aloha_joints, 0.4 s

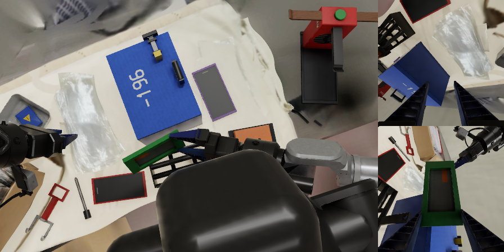R joints -2 -62 53 -137 22 8 -115, 240 3 197, 42 87 -27, 39 10 92, 70. L joints -17 57 3 -109 85 91 -85, 342 251 179, 7 -45 -89, 52 78 -35, 47. Camera 125 9 1110, 16 -5 -99, -30 -95 0
[-0.289, 1.002, 0.052, -1.896, 1.485, 1.590, -1.478, 0.46, -0.044, -1.088, 0.926, -2.389, 0.386, 0.134, -2.002, 0.68]

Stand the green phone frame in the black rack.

[-0.267, 1.044, 0.048, -1.949, 1.619, 1.572, -1.379, 0.45, -0.044, -1.088, 0.925, -2.389, 0.386, 0.134, -2.002, 0.28]
